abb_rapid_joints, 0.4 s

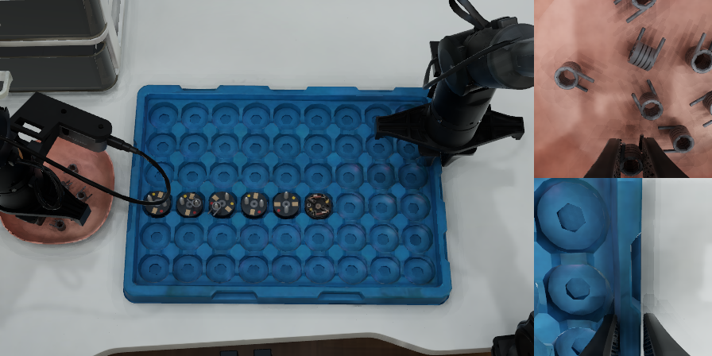R joints 10 106 -45 -3 31 20, 271 -249 30, 1 0 -100, -9 -100 0, 12. L joints -16 103 -36 3 28 8, 234 228 30, 0 0 -100, -47 -88 0, 10. Camera -160 -11 970, 40 -3 -91, -8 -100 0
T_ROB_R: MoveAbsJ [9.5,106.3,-44.6,-3.3,31.4,20.0], vmax, fine, tool0;
T_ROB_R: g_MoveTo 11.8;
T_ROB_L: MoveAbsJ [-16.1,102.6,-36.4,3.2,27.5,7.6], vmax, fine, tool0;
T_ROB_L: g_MoveTo 10.2;

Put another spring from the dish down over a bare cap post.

T_ROB_R: g_MoveTo 0.0;
T_ROB_L: MoveAbsJ [-26.8,99.0,-44.4,2.5,39.2,-0.4], vmax, fine, tool0;
T_ROB_L: g_MoveTo 5.2;
